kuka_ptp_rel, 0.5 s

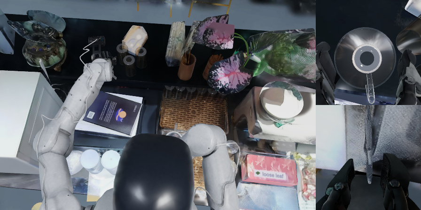R joints 19 -103 -41 -114 115 39 -28, 167 53 38, 7 9 -99, 20 -98 -7, 37. L joints 14 -63 -37 -62 37 34 -56, 710 276 265, 73 13 -67, 17 -98 0, 86. Camera 14 -16 1276, 43 2 -90, 8 -100 2

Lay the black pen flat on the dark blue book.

R: PTP_REL {A1 -4.29, A2 0.17, A3 -1.46, A4 2.13, A5 -2.47, A6 0.54, A7 -1.02}
R: GRIP(31.9)
L: PTP_REL {A1 -4.59, A2 2.56, A3 0.48, A4 -5.12, A5 0.78, A6 2.25, A7 -7.59}
L: GRIP(86.6)
